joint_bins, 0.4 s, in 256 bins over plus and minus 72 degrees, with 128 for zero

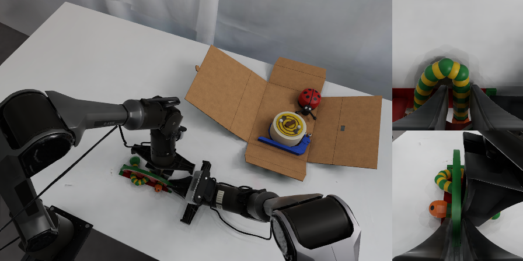R joints 23 131 -51 -60 -62 14, 219 103 20, -7 94 -35, 100 8 1, 8. L joints -20 111 -61 -10 59 -26, 235 140 20, -26 -2 -97, 7 -100 0, 20. Camera 26 -50 732, 45 20 -87, 41 -91 0

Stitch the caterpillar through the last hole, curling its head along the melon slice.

128 128 128 128 128 128 0 125 103 144 128 117 125 68
